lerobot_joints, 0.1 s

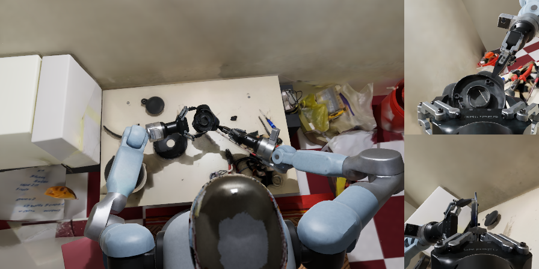R joints -10 38 -75 87 113 23 -32, 463 -44 171, 56 82 -14, 46 -44 -77, 2. L joints 40 -65 -4 -68 -4 -34 54, 500 7 169, 25 -95 -19, -87 -13 -47, 102. Camera 23 41 1329, 33 -1 -94, -8 -100 -2
{"right_j1.pos": -10.5, "right_j2.pos": 38.5, "right_j3.pos": -75.4, "right_j4.pos": 87.3, "right_j5.pos": 112.5, "right_j6.pos": 23.3, "right_j7.pos": -31.5, "right_grip.pos": 2, "left_j1.pos": 40.3, "left_j2.pos": -64.7, "left_j3.pos": -4.1, "left_j4.pos": -68.2, "left_j5.pos": -4.4, "left_j6.pos": -33.6, "left_j7.pos": 54.4, "left_grip.pos": 99}

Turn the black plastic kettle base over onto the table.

{"right_j1.pos": -10.5, "right_j2.pos": 38.5, "right_j3.pos": -75.3, "right_j4.pos": 87.2, "right_j5.pos": 112.5, "right_j6.pos": 23.5, "right_j7.pos": -31.7, "right_grip.pos": 0, "left_j1.pos": 41.1, "left_j2.pos": -63.4, "left_j3.pos": -4.5, "left_j4.pos": -69.7, "left_j5.pos": -5.6, "left_j6.pos": -33.2, "left_j7.pos": 55.0, "left_grip.pos": 100}
